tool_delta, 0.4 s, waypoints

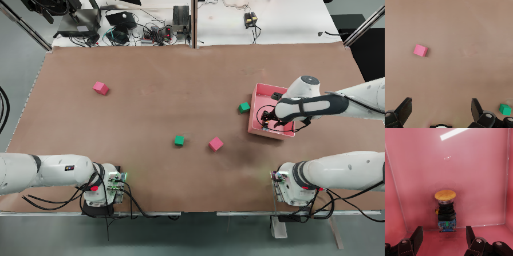R 450 856 337, -5 99 -15, 95 0 -30, 63. L -458 382 547, -3 100 4, 100 3 2, 85. Camera 935, -1 94 35, 100 1 0

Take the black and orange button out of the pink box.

R500500562500498497501
